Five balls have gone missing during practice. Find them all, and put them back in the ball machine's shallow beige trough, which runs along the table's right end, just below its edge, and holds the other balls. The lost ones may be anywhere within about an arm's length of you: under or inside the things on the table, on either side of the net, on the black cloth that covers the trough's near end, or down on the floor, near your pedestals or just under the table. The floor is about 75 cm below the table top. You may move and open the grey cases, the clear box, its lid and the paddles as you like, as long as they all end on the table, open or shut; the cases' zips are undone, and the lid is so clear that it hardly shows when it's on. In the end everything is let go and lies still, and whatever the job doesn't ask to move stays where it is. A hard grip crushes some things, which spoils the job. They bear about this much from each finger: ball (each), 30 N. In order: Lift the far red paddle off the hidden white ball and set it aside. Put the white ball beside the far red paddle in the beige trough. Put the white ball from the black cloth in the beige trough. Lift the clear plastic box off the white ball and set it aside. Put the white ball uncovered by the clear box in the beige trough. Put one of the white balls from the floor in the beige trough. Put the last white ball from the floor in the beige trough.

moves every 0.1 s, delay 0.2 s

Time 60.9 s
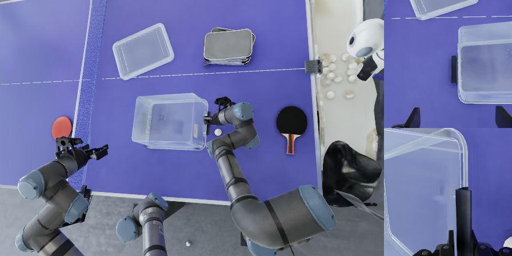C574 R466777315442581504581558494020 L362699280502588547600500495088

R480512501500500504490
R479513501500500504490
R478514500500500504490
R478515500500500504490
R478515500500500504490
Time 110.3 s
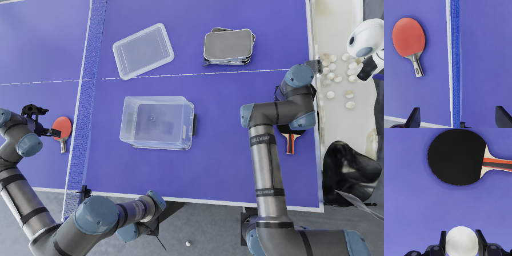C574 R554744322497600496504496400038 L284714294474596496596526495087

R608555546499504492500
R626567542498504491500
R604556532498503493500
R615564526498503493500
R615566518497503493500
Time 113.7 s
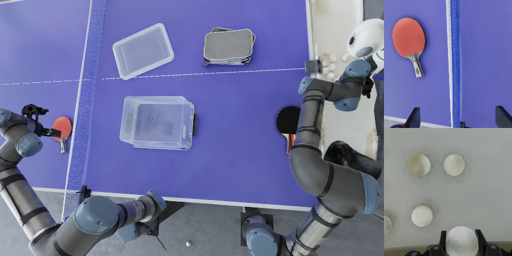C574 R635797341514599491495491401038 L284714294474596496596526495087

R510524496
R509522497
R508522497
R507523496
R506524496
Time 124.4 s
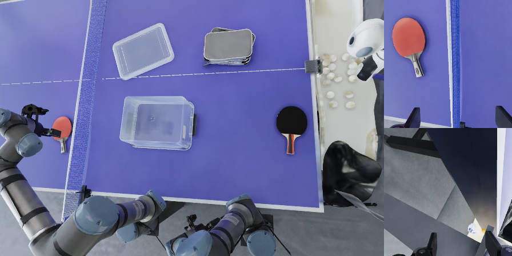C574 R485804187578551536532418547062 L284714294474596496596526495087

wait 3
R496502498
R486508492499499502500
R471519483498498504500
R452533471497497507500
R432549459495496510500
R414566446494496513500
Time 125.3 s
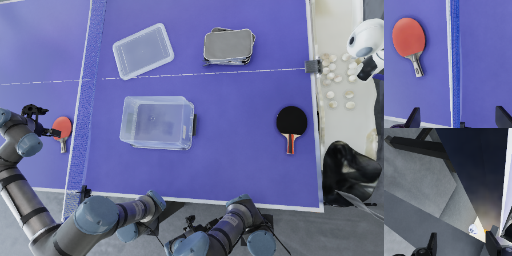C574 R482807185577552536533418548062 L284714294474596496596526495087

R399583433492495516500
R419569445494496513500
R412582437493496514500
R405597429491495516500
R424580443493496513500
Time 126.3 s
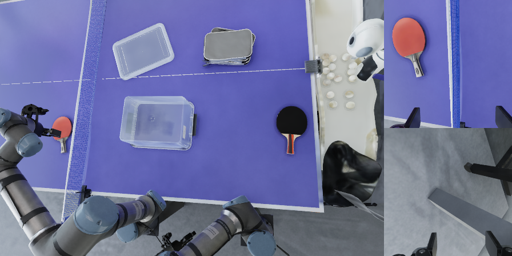C574 R432852151556576533548438562062 L284714294474596496596526495087

R431620430490495517500
R444601442491496514500
R442618435489495516500
R460588454492496512500
R459605447491496514500
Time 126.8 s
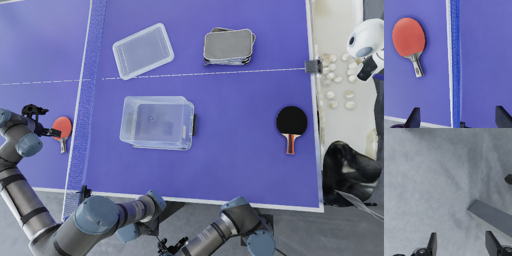C574 R413881133543586527553451569062 L284714294474596496596526495087

R461620444489495516500
R470599455491496513500
R473610453489496515500
R479614455489495516500
R484621456488495517500
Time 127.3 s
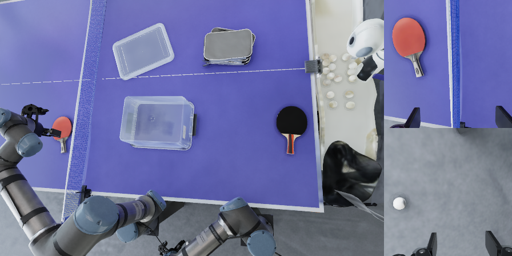C574 R400913117528594520556467576062 L284714294474596496596526495087

R490595467490496513500
R495591471490496513500
R500584477490496512500
R504581480490497512500
R507573484491497511500
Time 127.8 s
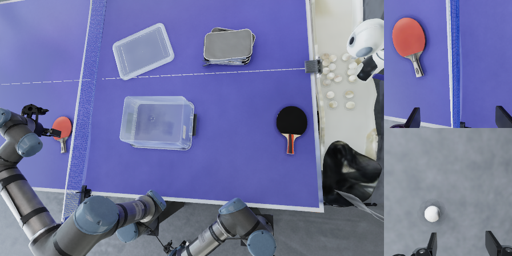C574 R395945105513599510556485582062 L284714294474596496596526495087

R508560488492497509500
R507544493495498507500
R505528496497499505500
R503516498498499503500
R502508499
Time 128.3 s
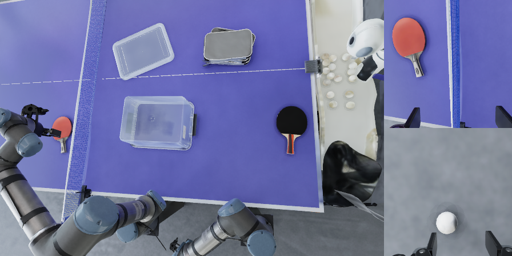C574 R397965100502600501554498584062 L284714294474596496596526495087

R501504500
R501502500
hold
hold
hold
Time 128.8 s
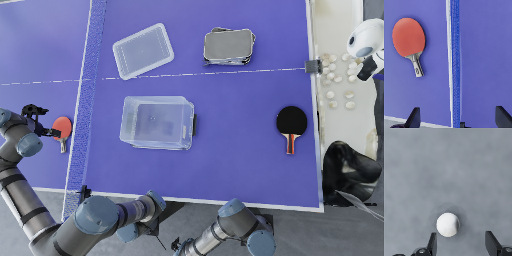C574 R397968100500600500554500584062 L284714294474596496596526495087

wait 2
R499505498
R498510495
R497515492
R497518491
R496520489
R497520490
R497521492
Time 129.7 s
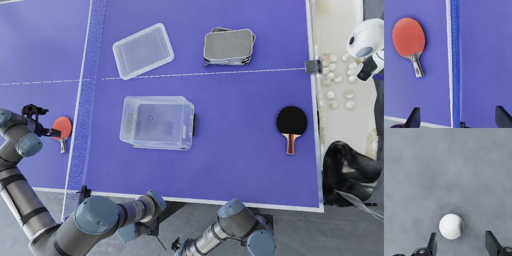C574 R397971098500600500553500585062 L284714294474596496596526495087

R498522495
R499523497
R500524498
R500524499
R500520499
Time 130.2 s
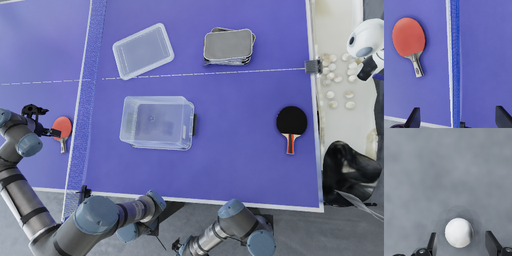C574 R396978096500600500553500585062 L284714294474596496596526495087

R500516500
R500511500500501500476
R500506500500501500476
R500503500500501500476
hold
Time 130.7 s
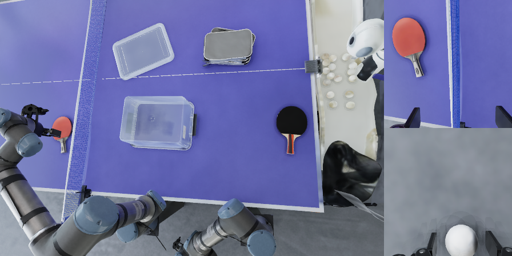C574 R396983095500600500554500584062 L284714294474596496596526495087

R500501500500500500490
hold
hold
hold
hold
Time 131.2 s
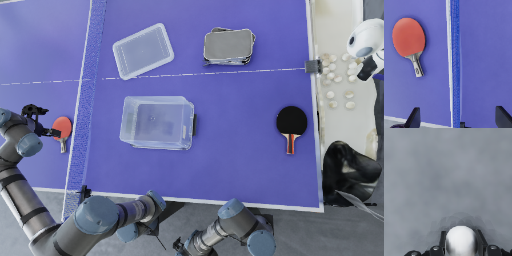C574 R396984095500600500554501584039 L284714294474596496596526495087

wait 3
R501477501
R501454502501500499500
R504432504502499496500
R505415505503499493500
R511408511504498490500
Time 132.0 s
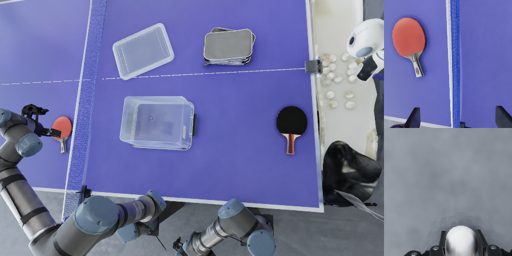C574 R397981096500600500554500584039 L284714294474596496596526495087

R510428511503499491500
R513427514503499491500
R517427517503499491500
R521421521503499490500
R517437517503499492500
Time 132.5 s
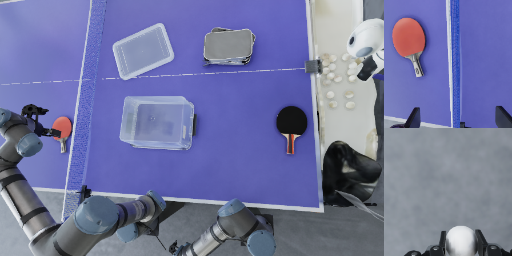C574 R399957098509600504552492585039 L284714294474596496596526495087

R512455513502500494500
R507473508501500496500
R503485504
R501492502
R500495501
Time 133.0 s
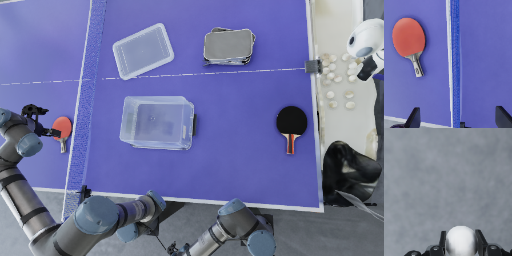C574 R404941103516598506551486585039 L284714294474596496596526495087

R499497500
R499498500
hold
hold
hold
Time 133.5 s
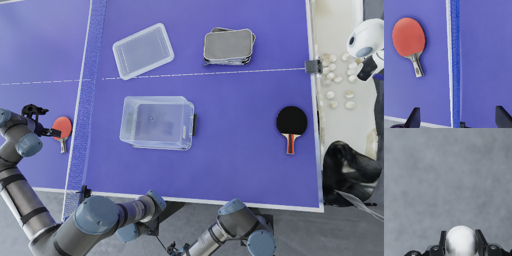C574 R404939103517598506551486585039 L284714294474596496596526495087

hold
R499498499
R496490498
R492477497
R487459497499500499500
R482440498
R479422499499501498500
R477404502498501498500
R477388506498502497500
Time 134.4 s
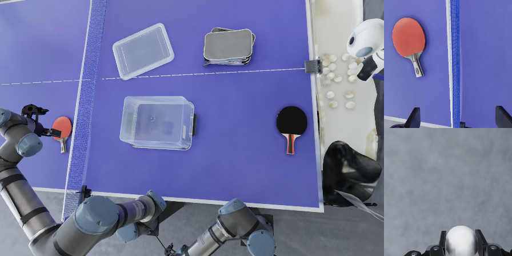C574 R401931102518598506551486585039 L284714294474596496596526495087

R480374512498502497500
R486400511498502498500
R491391517498502497500
R497383524498502497500
R504366533497502497500
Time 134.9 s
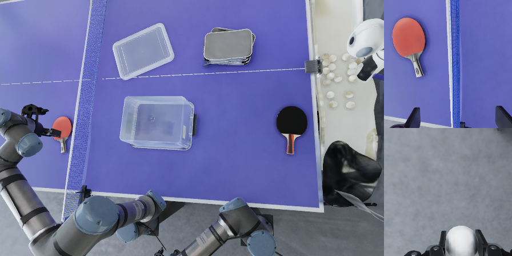C574 R394899104520598503552486584039 L284714294474596496596526495087

R506392529498501497500
R514385536498501497500
R524380544497502497500
R522405537498501498500
R531396545497502497500
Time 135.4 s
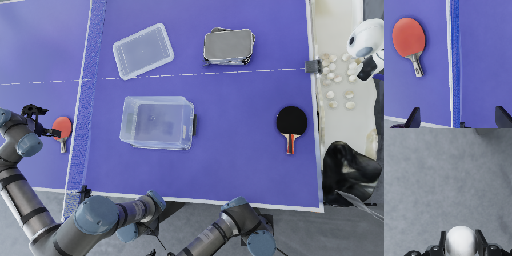C574 R395864112523597501553487584039 L284714294474596496596526495087

R542393553497502497500
R537415544498502498500
R548410552497502497500
R559410557497502497500
R572408565497502497500
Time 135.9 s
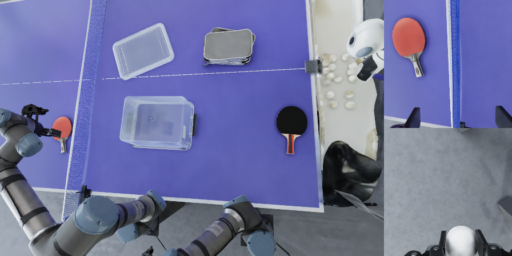C574 R404832125525597497554488583039 L284714294474596496596526495087

R560428553497502498500
R568433555497502498500
R574440556497502498500
R583444560497502497500
R589450561496502497500
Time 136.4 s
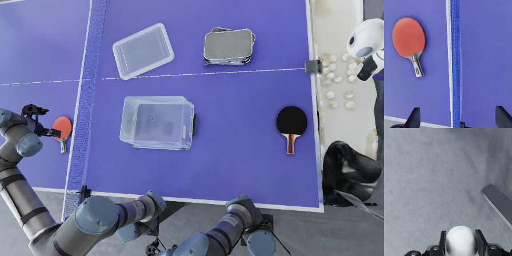C574 R422807142528596494556489582039 L284714294474596496596526495087

R590459558496502497500
R587469553496502498500
R581478547497502498500
R573486540497501498500
R562492533
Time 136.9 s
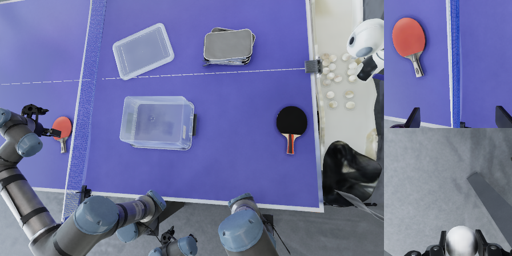C574 R448792159530595489557491582039 L284714294474596496596526495087

R550496525
R536498518
R523499511
R513500506
R507501503
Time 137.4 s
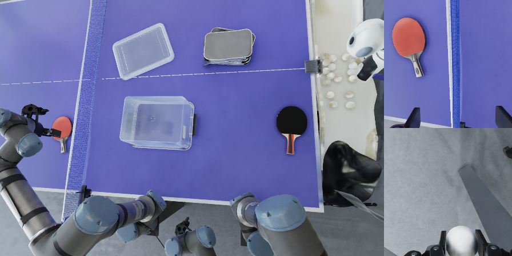C574 R465789169531594487558492581039 L284714294474596496596526495087

R504501502
R502501501
hold
hold
hold
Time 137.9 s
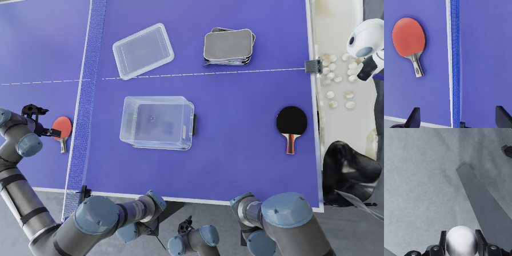C574 R468790170531594487558492581039 L284714294474596496596526495087

hold
R497499501500502500500
R492497507500504502500
R484493517500508503500
R476489530501512505500
R468484546501517507500
R463480563503521509500
R461475582504525511500
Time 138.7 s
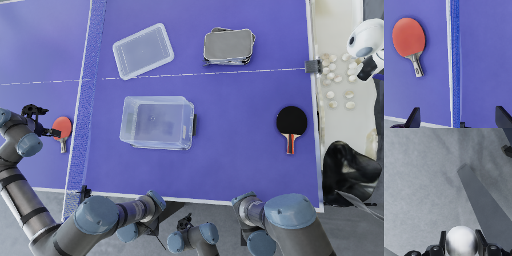C574 R465788173529595485563493578039 L284714294474596496596526495087

R464471600506529512500
R471466618507532513500
R481473596506526510500
R492470607507527510500
R505466618509529509500
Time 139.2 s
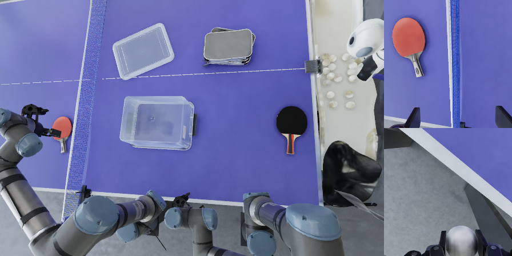C574 R454781198514598484581498558039 L284714294474596496596526495087

R520461636511533509500
R520468610509527507500
R536465617511529506500
R553462620512530506500
R546469595510524504500
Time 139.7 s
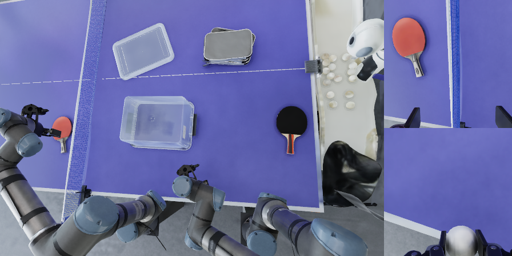C574 R456772233501600490595502531039 L284714294474596496596526495087

R562465601511526504500
R576463600511527503500
R563470579509522502500
R575468579510523501500
R582468574510523500500
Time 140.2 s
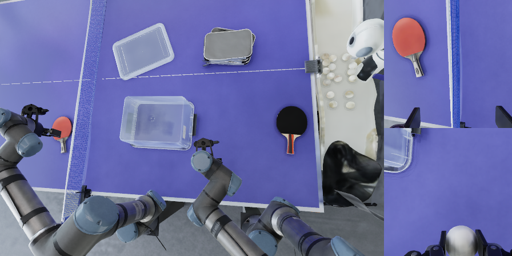C574 R472762264495600502600505504039 L284714294474596496596526495087

R590467570510524500500
R590468562509522499500
R580472550508519499500
R562478536506514499500
R541485522504509499500
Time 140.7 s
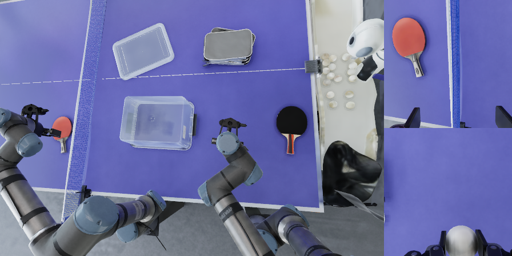C574 R496752286497599513598505481039 L284714294474596496596526495087

R524491513502506500500
R512495507501503500500
R505497504
R502498502
hold
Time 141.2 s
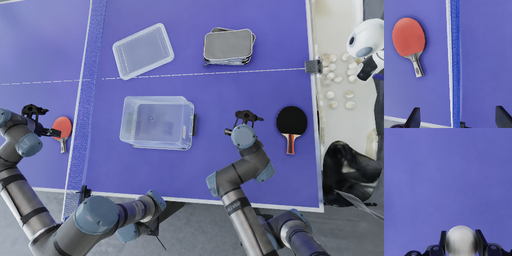C574 R509748293499599517596506471039 L284714294474596496596526495087

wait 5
R505501506501501499500
R521505523501506498500
R547512548502512496500
R583522574503520494500
R575520565502518495500
R608531578502523494500
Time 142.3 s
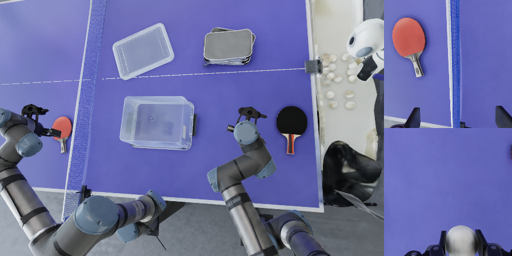C574 R514749298502598518594504467039 L284714294474596496596526495087

R585525558501518495500
R624539567501524493500
R599532549501519495500
R642549553501525493500
R613539538501519494500
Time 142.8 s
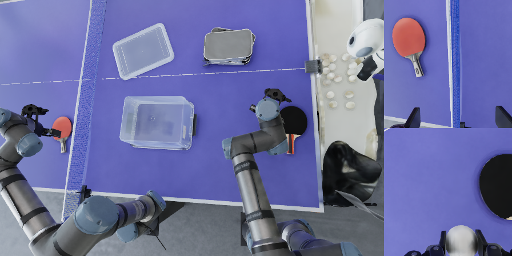C574 R542757319512598518585500447039 L284714294474596496596526495087

R655557534500524492500
R622545522500519494500
R659562513499524493500
R623549505499518495500
R650563493499522494500
